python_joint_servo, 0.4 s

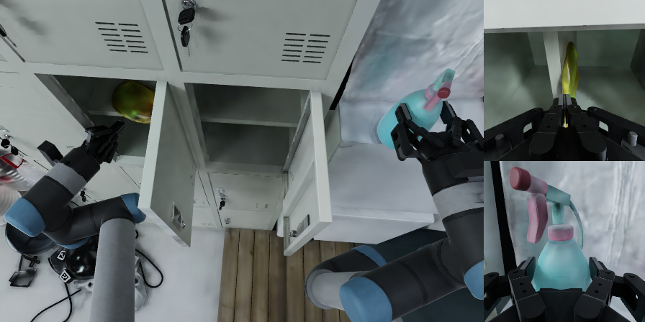R joints -334 -180 93 -98 73 2, 672 -159 675, 99 14 -8, 14 -99 -1, 66. L joints -160 -63 88 -190 -133 -81, 715 481 464, 90 -39 -18, 17 -6 98, 1. Camera 349 140 1120, 41 3 -91, 7 -100 0
right.servo_j([-5.838, -3.133, 1.616, -1.705, 1.267, 0.028])
right.gripper.move(0.066)
left.servo_j([-2.786, -1.097, 1.529, -3.324, -2.314, -1.408])
left.gripper.move(0.001)

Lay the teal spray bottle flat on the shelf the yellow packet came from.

right.servo_j([-5.839, -3.138, 1.614, -1.711, 1.267, 0.026])
right.gripper.move(0.026)
left.servo_j([-2.788, -1.095, 1.524, -3.328, -2.312, -1.410])
left.gripper.move(0.000)
